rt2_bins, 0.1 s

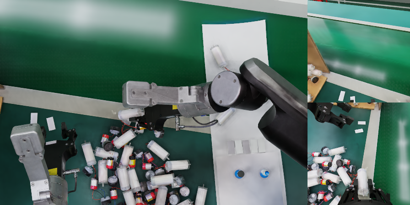R 424 24 88, 12 70 -71, 99 -16 1, 20. L 411 195 111, 79 1 -62, 1 -100 0, 35. Camera 271 16 955, 19 -3 -98, -18 -98 0

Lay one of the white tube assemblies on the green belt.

0 145 123 126 128 128 110 255 128 128 128 128 128 128 121
